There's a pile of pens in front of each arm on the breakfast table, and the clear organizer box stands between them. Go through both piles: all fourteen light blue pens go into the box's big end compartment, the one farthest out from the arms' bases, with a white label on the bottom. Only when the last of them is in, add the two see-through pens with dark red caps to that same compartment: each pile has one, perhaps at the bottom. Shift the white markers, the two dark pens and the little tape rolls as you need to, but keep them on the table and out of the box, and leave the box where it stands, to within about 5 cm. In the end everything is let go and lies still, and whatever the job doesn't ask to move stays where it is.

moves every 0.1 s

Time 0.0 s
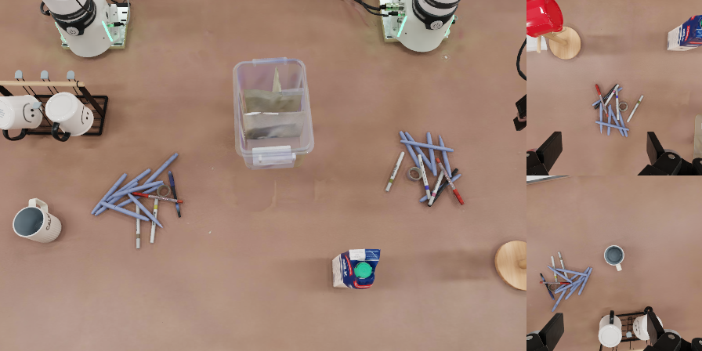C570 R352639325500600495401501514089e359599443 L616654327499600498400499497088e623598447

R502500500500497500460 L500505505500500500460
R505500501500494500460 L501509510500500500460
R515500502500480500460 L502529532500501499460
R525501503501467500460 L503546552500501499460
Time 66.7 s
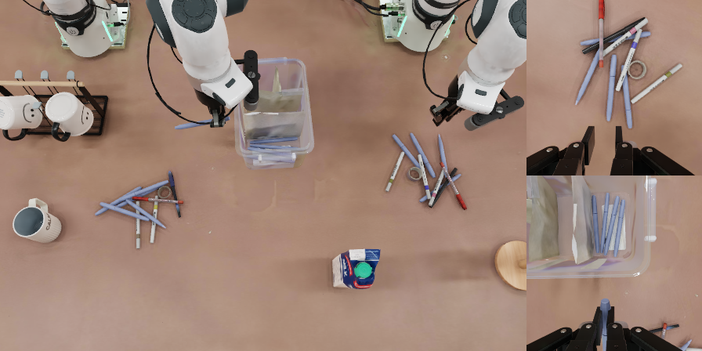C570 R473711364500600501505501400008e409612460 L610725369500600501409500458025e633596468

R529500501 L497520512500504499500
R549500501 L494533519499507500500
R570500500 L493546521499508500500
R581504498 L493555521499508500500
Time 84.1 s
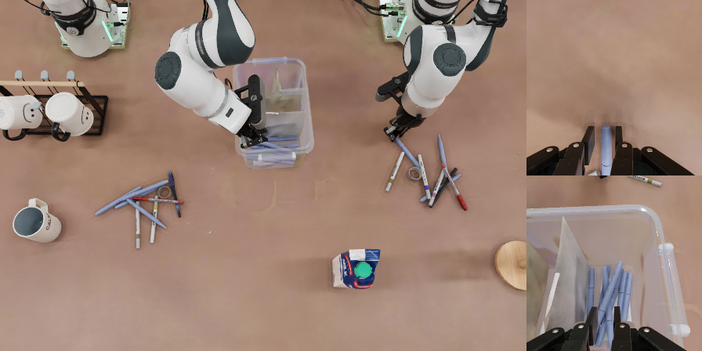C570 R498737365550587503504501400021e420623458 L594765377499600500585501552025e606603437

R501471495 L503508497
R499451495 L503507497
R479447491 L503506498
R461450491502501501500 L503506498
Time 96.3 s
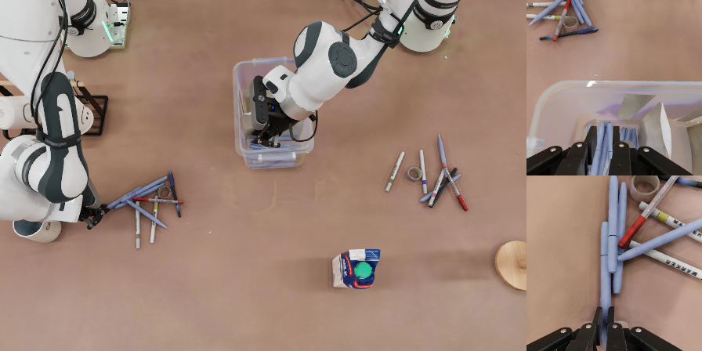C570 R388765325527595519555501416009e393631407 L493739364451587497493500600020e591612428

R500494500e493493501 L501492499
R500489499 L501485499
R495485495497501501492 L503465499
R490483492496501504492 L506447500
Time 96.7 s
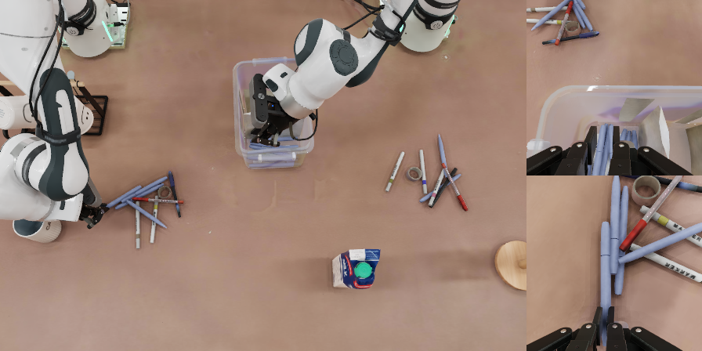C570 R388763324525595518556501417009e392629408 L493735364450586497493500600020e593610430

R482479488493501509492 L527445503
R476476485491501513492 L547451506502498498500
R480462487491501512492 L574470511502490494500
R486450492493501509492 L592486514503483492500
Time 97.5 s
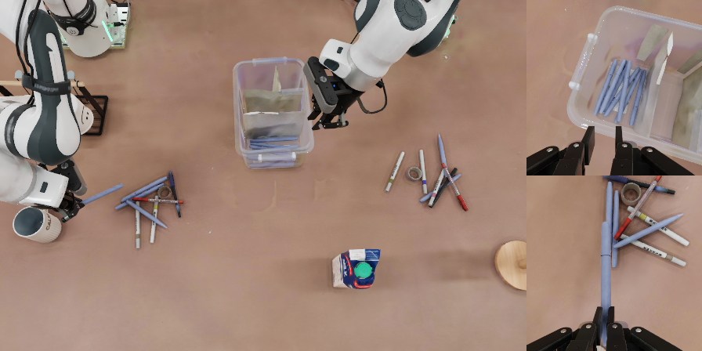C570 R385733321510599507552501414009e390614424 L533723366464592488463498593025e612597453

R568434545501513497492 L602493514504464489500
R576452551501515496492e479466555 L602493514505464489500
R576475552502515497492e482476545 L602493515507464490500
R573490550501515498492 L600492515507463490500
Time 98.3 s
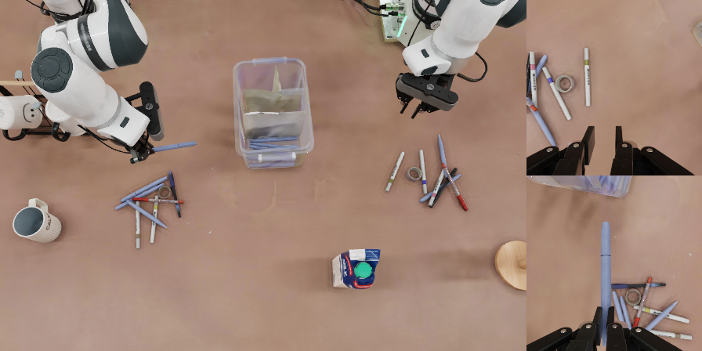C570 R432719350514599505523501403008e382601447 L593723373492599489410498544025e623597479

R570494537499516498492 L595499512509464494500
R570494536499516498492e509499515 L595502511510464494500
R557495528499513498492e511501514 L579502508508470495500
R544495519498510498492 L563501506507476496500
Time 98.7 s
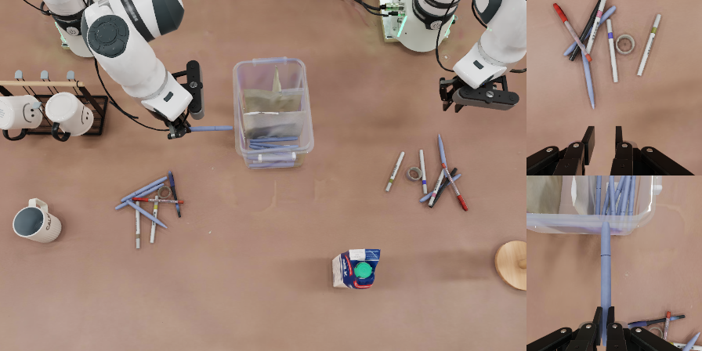C570 R453719363516599503510502401008e383601451 L619724377498600498401498513025e622597482

R525496506498507498492 L538499502504484497500
R511497496499505498492 L520498498503490497500
R503497491499504499492 L509497496502495497500
R501497490499503499492 L506496495501497497500
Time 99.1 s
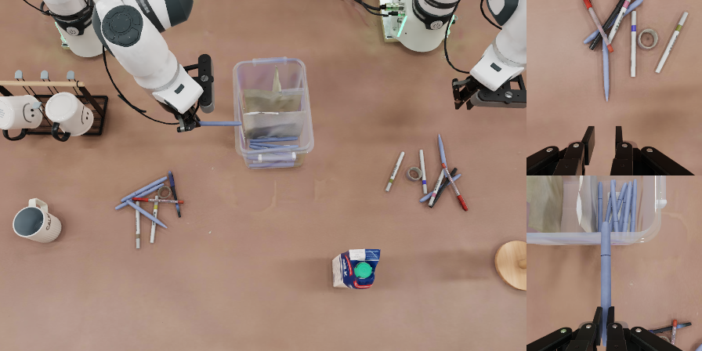C570 R456718365516599502507501400008e383600452 L625725379498600500400498505025e621597481

R503497491499503499492 L505496494501497497500
R504497492499503499492 L505496494501497497500
R505497493 L504496494501498498500
R504498494 L502498495
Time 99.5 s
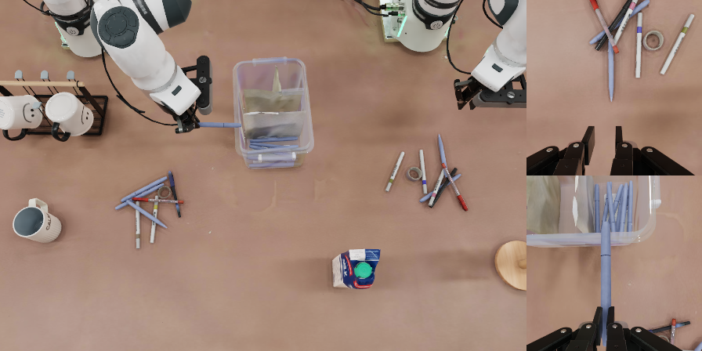C570 R457718364518598502505501400008e383600452 L627724378501600500400501503025e621597481

R503499495 L500500496
R502500496 L499502498
R501501496 L499502500
R500502497
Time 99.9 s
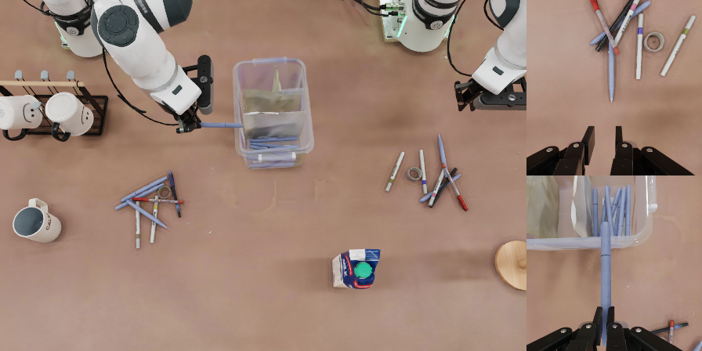C570 R458717364518598501504500400008e384601452 L626724377501600501400501502025e622597480

R499503497
R499502498
hold
hold
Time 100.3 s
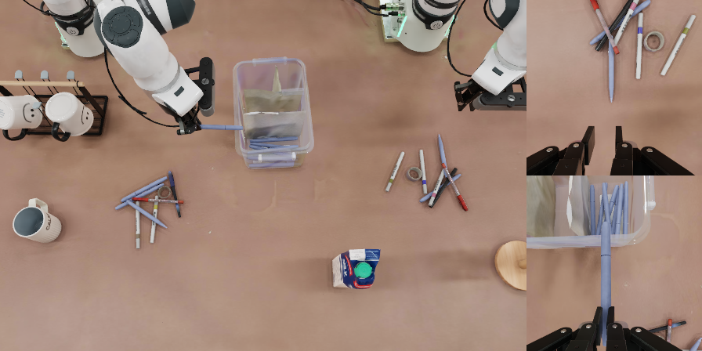C570 R457718363517599500504500400008e385601452 L626724377501600502400501502025e622597479

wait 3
R500499502
R500499502
R500499502
R500499502
R500499502
R500499502
R500499502
R500499502
R500499502
hold
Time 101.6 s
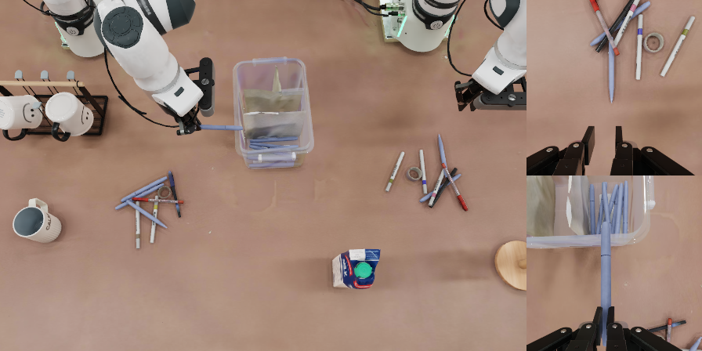C570 R457718363516599500504500400008e386601452 L626724377501600501400501502025e622597480

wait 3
R503499501 L500501497500499500500
R507499501500499501492 L501501493500497500500
R521499502500499505492 L503502473500492500500
R535500502500499510492 L506503454500486500500
R548503499498500517492 L509514432500481501500
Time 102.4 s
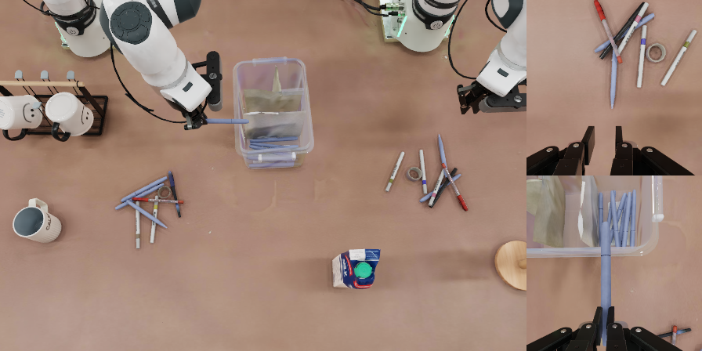C570 R463715366515599504506503400008e389603453 L627722372501600498400501495025e622597476

R555509494496501523492 L510528417502478501500
R559515489495501527492 L510548410503476501500
R560520486494501529492 L509564406504476501500
R560522484494502529492 L507574414504479501500
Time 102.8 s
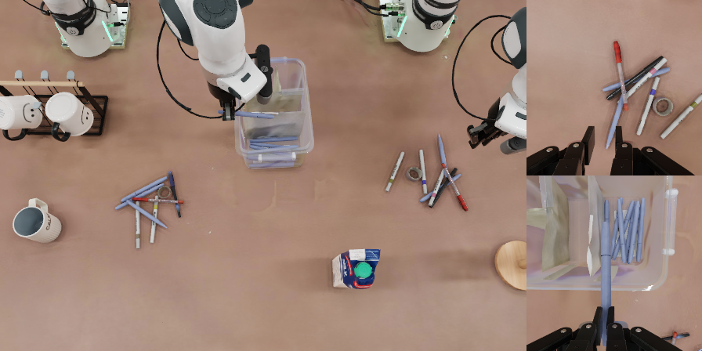C570 R480713370494600504507504400008e409613455 L631729350501600497404500472025e624597452

R558521482494502528492e587596475 L505577422504481501500
R543518481495501521492e563580475 L502559445503487501500
R538523481495501519492 L500555463502492501500
R535527483496501517492 L500552477501495501500
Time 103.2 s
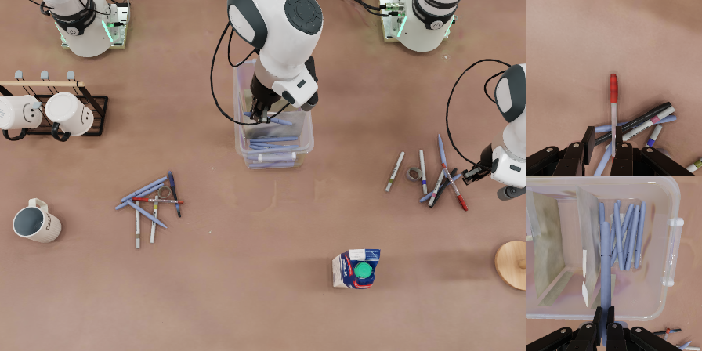C570 R494717369473596502506503400008e427634450 L632747336500600500408500460025e627605427

R527536485496502514492 L500546486501496500500
R519545484496501510492 L500543491e498521466
R510554484496501507492 L499532492e497517474
R505556487497501504492 L498523492
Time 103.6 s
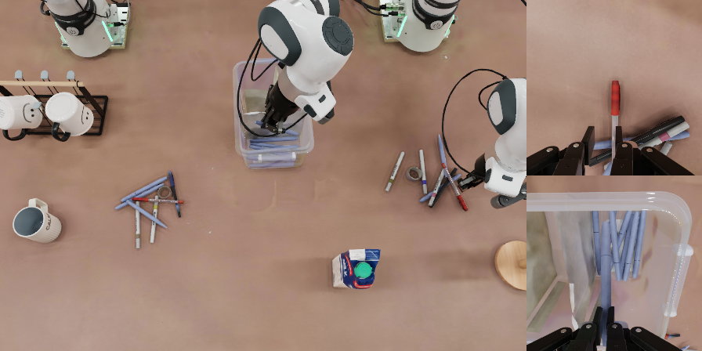C570 R499728368463593501506503400008e433649442 L633755335501600500409501459025e628609421

R503546490497502502492 L495516492
R504537490497502500492 L495512493
R504524490497502499492 L495513493
R504516490497502499492 L496516494
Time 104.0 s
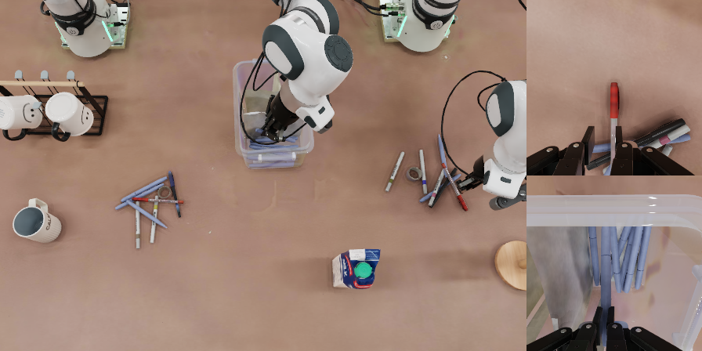C570 R499738368461592501507504400008e434654441 L633756334501600500409501459025e627610419

R503510490497502499492 L496522495
R503509489497502499492 L496527495
R503508489497502499514 L496528496
R503508489497502499513 L496528495
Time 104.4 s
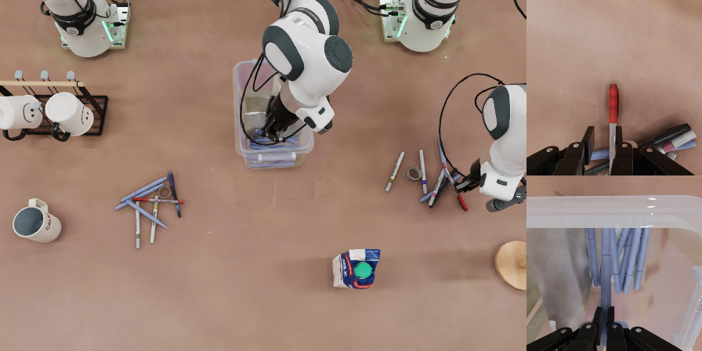C570 R499738367462592500506503400013e434655441 L633761334501600500409501459025e627611417

R503508491497502499513 L496523495
R502507494 L496518495
R502498497 L496514495
R501489499 L496512496
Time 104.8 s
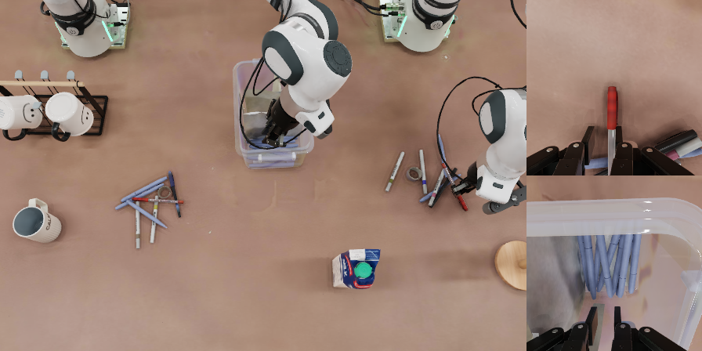C570 R499740365463593499505501400022e434656440 L633764334501600501409501459025e627613415

R499465499 L496511496
R495445499 L497512497
R474440492 L497512497
R455442486501501500500 L497512497
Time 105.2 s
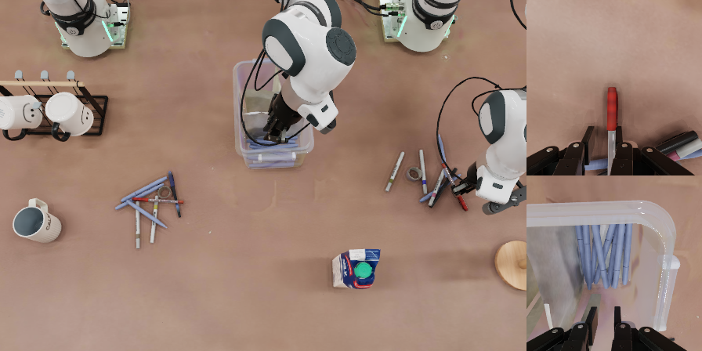C570 R500729362464593497504498400022e433653440 L633764334501600501409501459025e627614414

R430459478502505498500 L496512497
R410476477503509496500e479435534 L496511497
R399490478504514493505e475435534 L496509497500499501474
R395499483504517490505 L497506497500499501474
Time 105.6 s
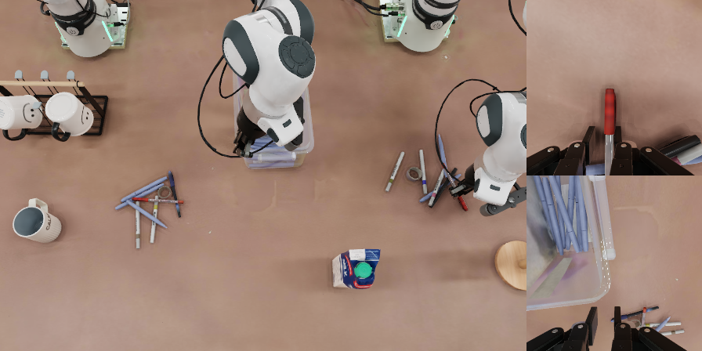C570 R479720348468595498493496400024e429640443 L632766333501600500409501458016e627615413

R397503487504519487500 L498502498500499501476
R400505490504520486500 L500502501500499501491
R403507492503520485500 L500501502500500501492
R406509493502520484500 L500501502500500500492
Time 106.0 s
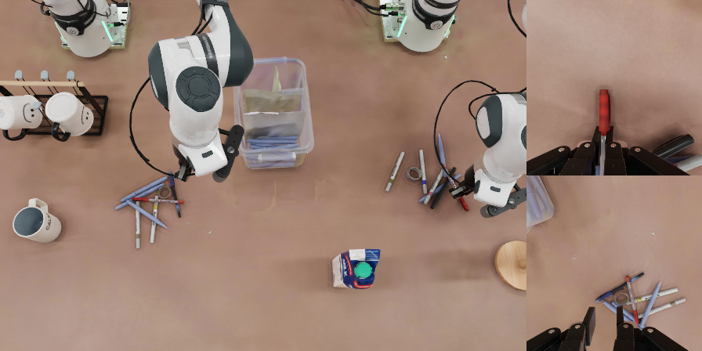C570 R450720336479598502470495405026e422629444 L632766333500600500410500457008e627615412

R409519492501519484500 L501497502
R411528491500519484500e474474495 L501493502
R417534492500517486500e479482490 L501478502
R422536493499516488500 L500463502
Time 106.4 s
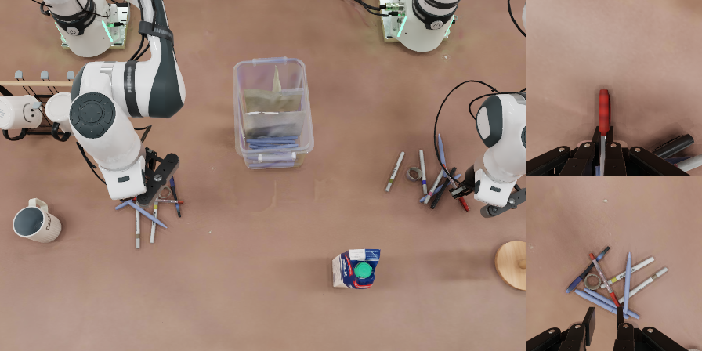C570 R423726326493600500449497414026e416624440 L632766332500600500410500457008e627615413

R445529501500511491500 L498454501
R467521509501506494500 L496448501
R488513515502501496500 L483456494499501499492
R500509518502498497500 L471468487497501499492
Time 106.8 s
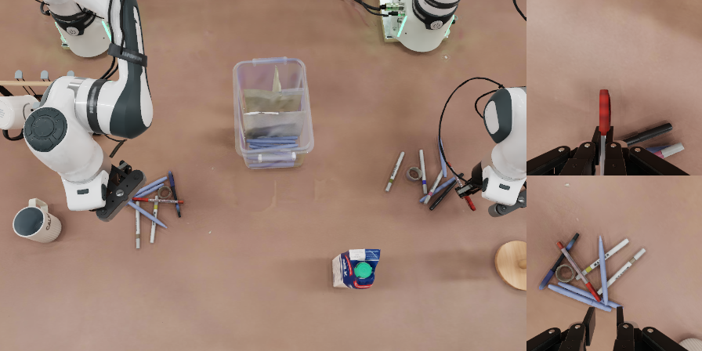C570 R411730322497600498440497420026e414624436 L631756330501600499410500457008e626611417

R504508519502497497500 L456480477496501498492
R502507520503497497500 L446488469495500497492
R501507520503498497500 L442491462494501496492e472510488
R500507520503498497500 L443494456493501495492e470514484
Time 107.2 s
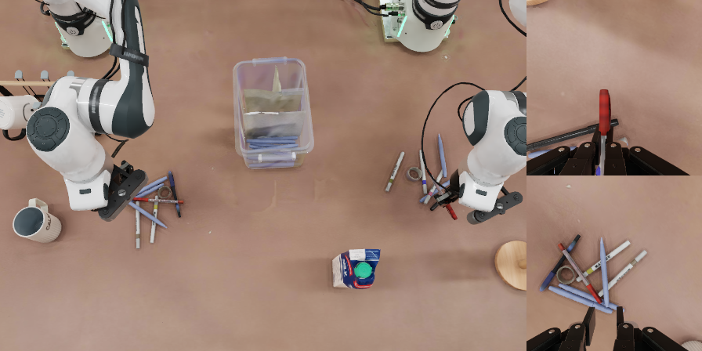C570 R412731322498600498441497419026e414623437 L614753322501600494410498457008e620612416

R500506519503498497500 L452497456493501494492
R499504516502498498500 L459498458493501494492
R499502510 L476504468495501495492
R499500505 L490508477496501496492
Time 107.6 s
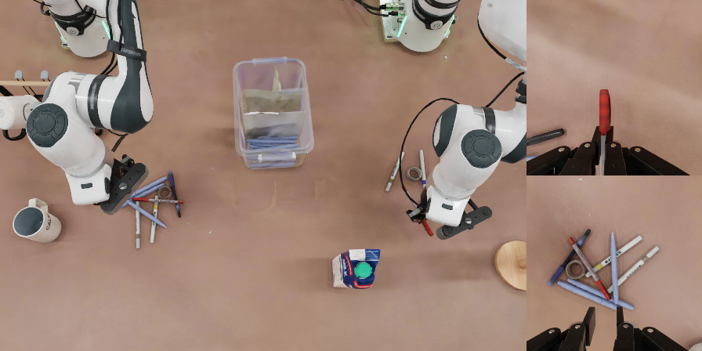C570 R412732327500600500442501418026e413621438 L599755312503599488409498458008e612617411

L502514486497500496492
R498499498 L507518491498500496492
R498500497 L507516494498500497492
R498500497 L505512495498501497492
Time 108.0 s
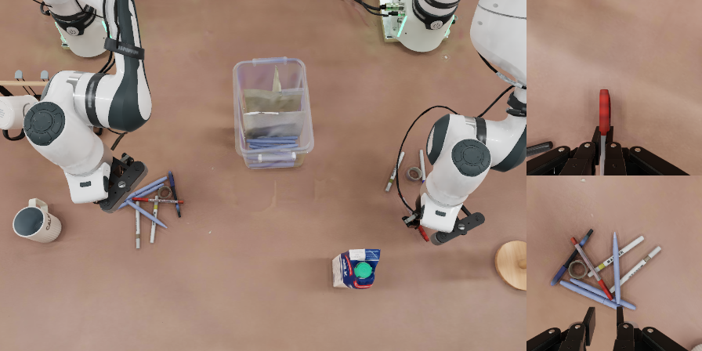C570 R412732327501600501442501418026e412621439 L599762311505599488410499457008e611621407

R498500497 L503507495498501497492
R498500498 L503504495499501497492
R498500498 L502499494
R498500498 L502496494
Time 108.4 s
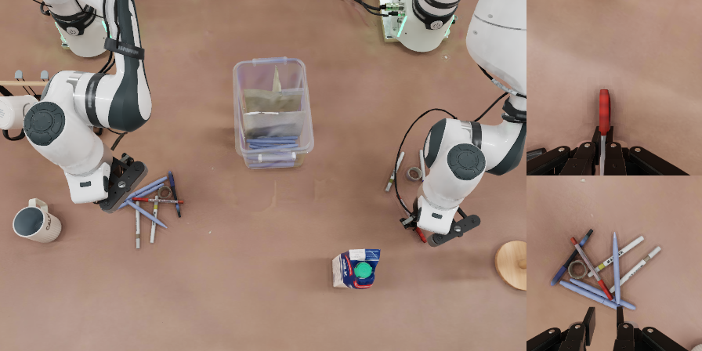C570 R412732327501600500442501418026e412621439 L599766311505599488410499457008e610623405

R498500498 L502494494498501498492
R498500498 L503492495
R498500498 L503492496
R499501498 L503492497
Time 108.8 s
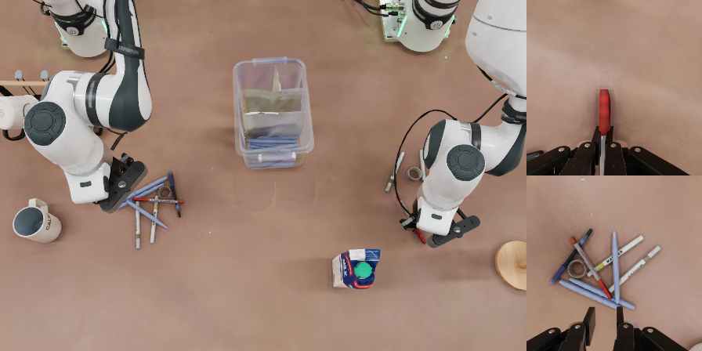C570 R412732327501600500443501418026e412621439 L599766310505599488410499457008e610624405

R499501498 L503492497
R499501498 L503492497
R498501498 L502493498
R498502499 L501494500
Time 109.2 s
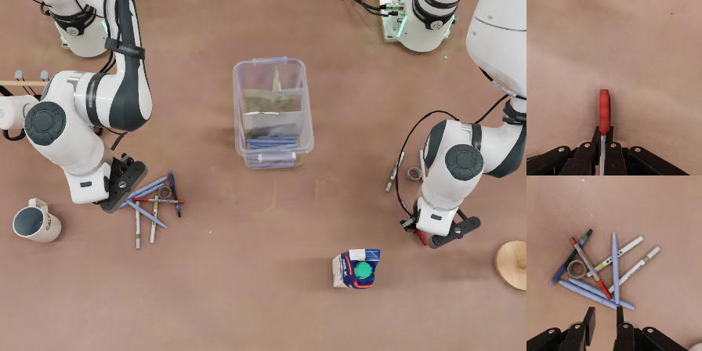C570 R412732327501600500443501418026e412621438 L600765309506599486409500458008e610624405

R498502499 L501495502
R498501499 L501496503
L501497504
L501499504
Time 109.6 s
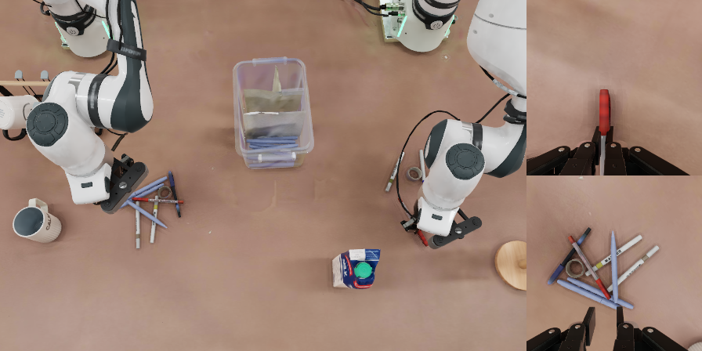C570 R412732327499600500443500418026e412621438 L600764308506599485409500458008e610623405

L501500505
L501501505
L501500505
L500500504
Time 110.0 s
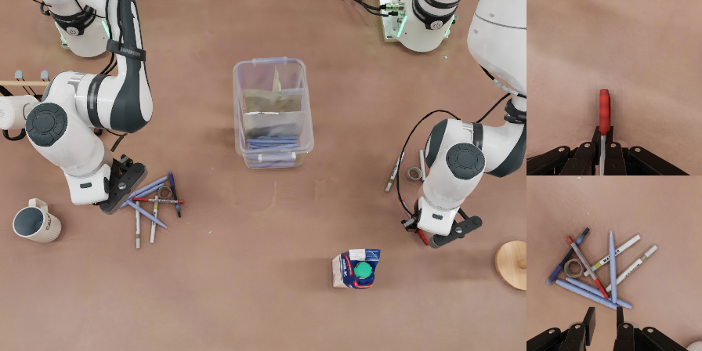C570 R411732326499600500443500418026e413621438 L600764309507599486409500458008e610623405

R501500501 L500499503
R501500501
R501500501
R501500501
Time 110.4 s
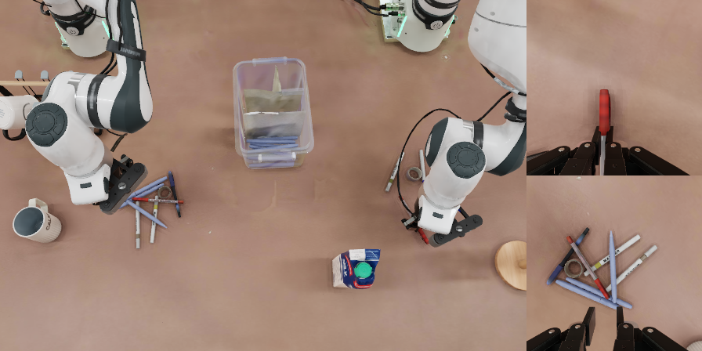C570 R411732326499600500443500418026e413621438 L600764309507599486409500458008e611623406

hold
hold
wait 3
L499501499500500500518
L499501499500500500518
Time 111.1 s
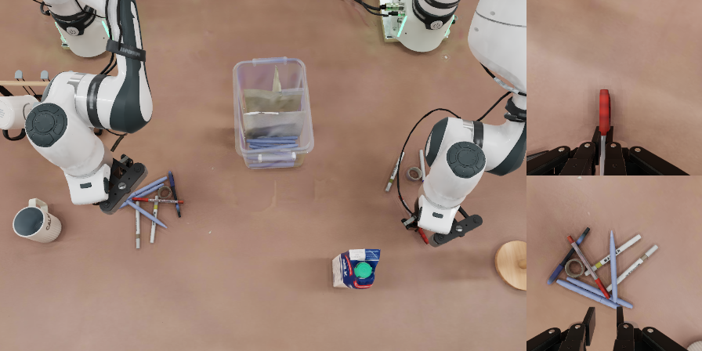C570 R411732327499600500443500418026e412621438 L600764309507599486409500458013e611623406

L499500499500500500518
L500500499500500500508
L500496499
L500491499
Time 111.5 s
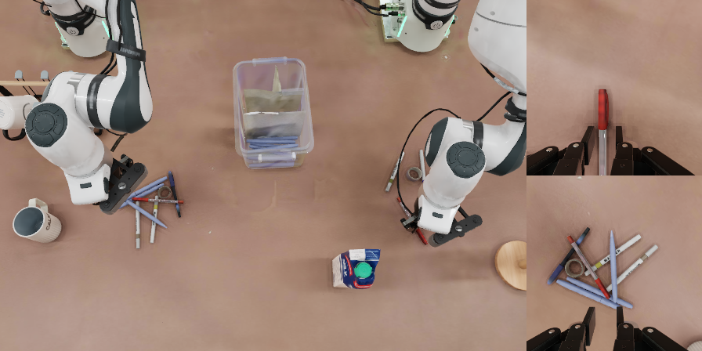C570 R411732327499600500443500418026e412621438 L600764309507599486409500458026e611622406

L500471499
L500452499
L502432504500501500500
L505419510501503500500
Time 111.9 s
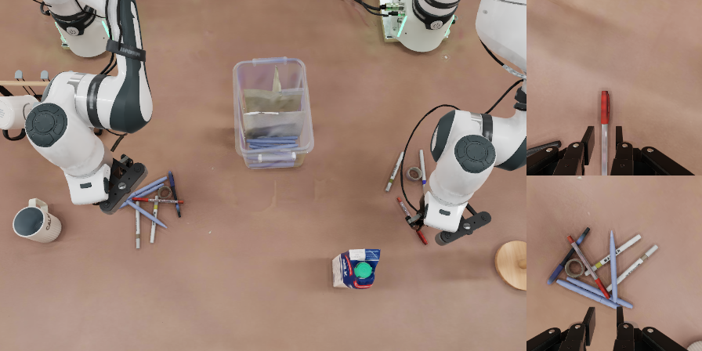C570 R411732327499600500443500418026e412621438 L600752309507599487410501457026e612617412

L516425533502509501500
L527437555504515502500
L537462577506519503500
L542481591507522504500
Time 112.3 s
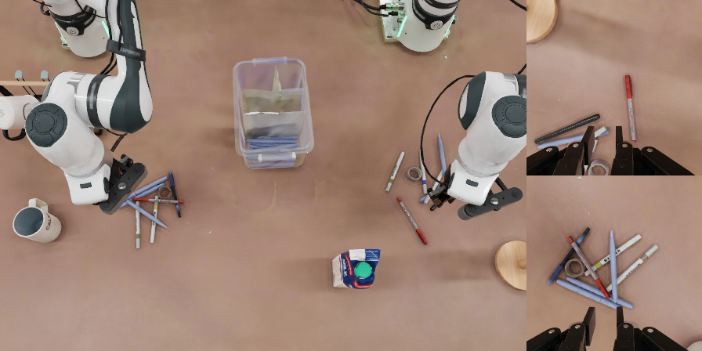C570 R411732327499600500443500418026e412621438 L609733321507599490405503470026e618605428

L542493597508523505500
L539498597507523506500
L533498587506521505500
L529496577505519505500
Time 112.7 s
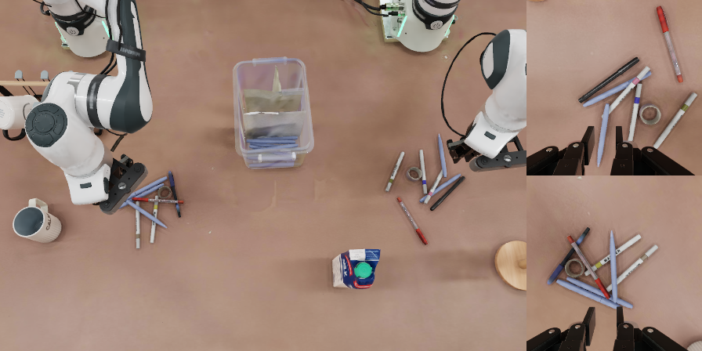C570 R411732327499600500443500418026e412621438 L623734349504600499400504492026e624598445

L517494553503513505500
L508494532501509504500
L500494513499505504500
L496496503499503504500
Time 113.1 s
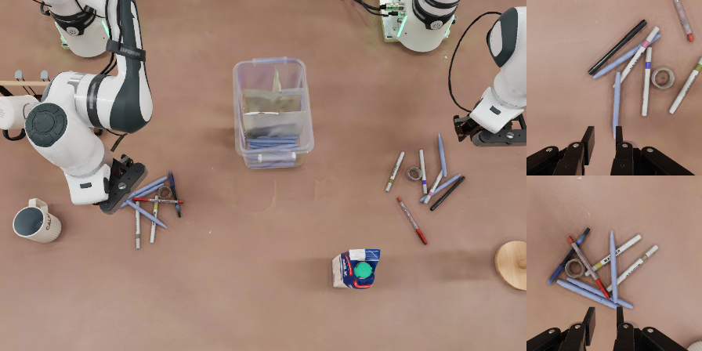C570 R411732326500600500442500418026e412621438 L628733360503600501400503500026e625596455

L496497498499502504500
L496498497499502503500
L496498497499502503500
L496498497499502503500
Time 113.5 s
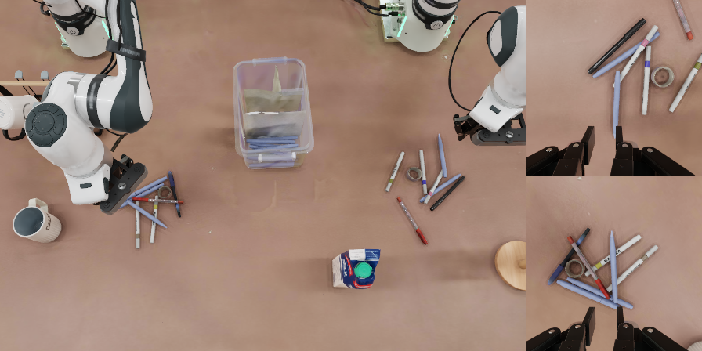C570 R412732326500600500442500418026e412621438 L627733361503600501400503501026e625596456

L496498497499501503500
L497498497499500503500
L497498497
L498498497
